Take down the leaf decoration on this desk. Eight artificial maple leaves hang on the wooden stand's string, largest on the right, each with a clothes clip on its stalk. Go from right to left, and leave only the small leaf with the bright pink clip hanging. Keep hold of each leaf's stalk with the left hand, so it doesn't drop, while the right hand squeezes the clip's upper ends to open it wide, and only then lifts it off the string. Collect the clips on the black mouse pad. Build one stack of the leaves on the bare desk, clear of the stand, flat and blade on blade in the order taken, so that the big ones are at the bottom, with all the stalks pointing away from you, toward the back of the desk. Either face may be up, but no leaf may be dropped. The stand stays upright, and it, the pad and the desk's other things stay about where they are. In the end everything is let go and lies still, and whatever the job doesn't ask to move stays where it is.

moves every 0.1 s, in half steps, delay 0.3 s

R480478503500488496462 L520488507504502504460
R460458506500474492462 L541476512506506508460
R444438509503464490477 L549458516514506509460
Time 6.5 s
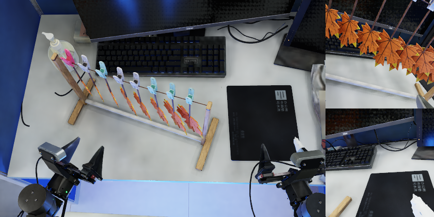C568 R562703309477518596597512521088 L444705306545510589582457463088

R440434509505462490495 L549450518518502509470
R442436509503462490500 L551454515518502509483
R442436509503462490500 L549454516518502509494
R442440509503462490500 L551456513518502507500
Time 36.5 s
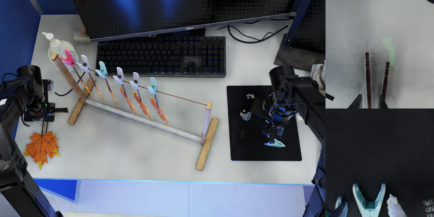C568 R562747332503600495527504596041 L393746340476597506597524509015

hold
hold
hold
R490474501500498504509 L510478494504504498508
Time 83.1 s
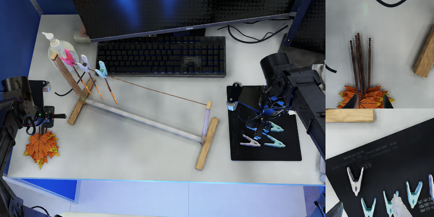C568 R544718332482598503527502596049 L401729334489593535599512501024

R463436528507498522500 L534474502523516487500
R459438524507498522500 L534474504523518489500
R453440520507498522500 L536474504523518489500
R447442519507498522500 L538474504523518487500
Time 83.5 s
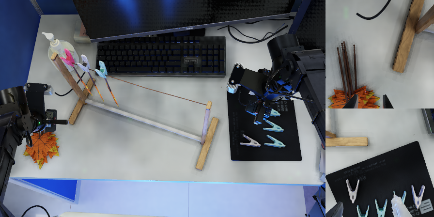C568 R539706338470595508527500596049 L407724332500587549600504493024

R441444517507500524500 L538474506523516487500
R439446515507500524500 L536472506523516489500
R432448511507500524500 L538472508525518489500
R430450510507500524500 L540472508525518487500
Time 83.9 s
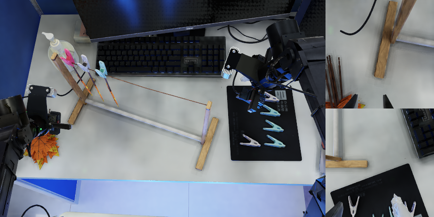C568 R530694342459590512526499596049 L414719331512579560599498484024

R428452512509500524500 L540470508525518487500
R428452512511500523500 L538468508525518487500
R426454510511500523500 L538468508525518487500
R424454508511500523500 L538468508525518487500
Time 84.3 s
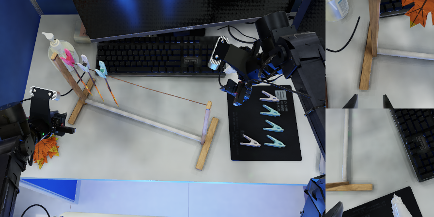C568 R519686344449584515527499596049 L420714331523568569596493474024

R424452506511500523500 L540466506525518487500
R424452506511500525500 L538464506525516487500
R424452504511500525500 L538464506525516487500
R422454502513498525500 L538464506525518487500
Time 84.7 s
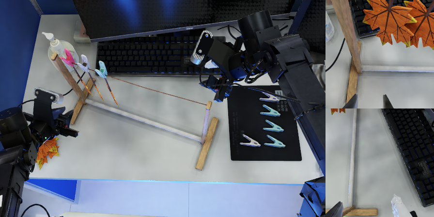C568 R508681345441578518527498596049 L426710331534557575593491465024

R422456500513498525500 L536462506525518487500
R422456498513500525500 L536462506525518489500
R424456498511500525500 L536460504525516489500
R424456498513500525500 L536460502525516487500
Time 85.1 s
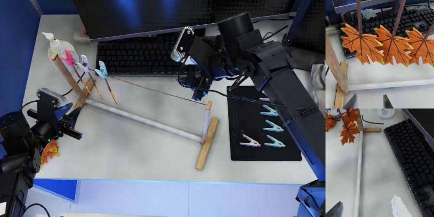C568 R494675345432570522528497596049 L432705332545542579589489455024

R424460500513500525500 L534460502527518487500
R424462498513502523500 L534460502527518487500
R426464500513502523500 L534460502525516489500
R432470501511502521500 L530462500523514489500
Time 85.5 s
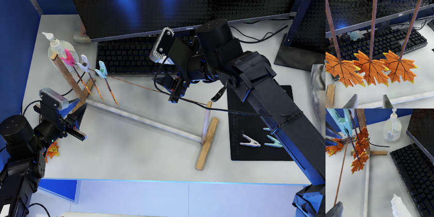C568 R479670343422558524527496596049 L439698332556525579582490444024

R452478504509502516500 L520472501518512493500
R460478502509502514500 L514480501514510495500
R464478502509502514500 L514484501510508496500
R464478500509502514500 L512486499510506496500
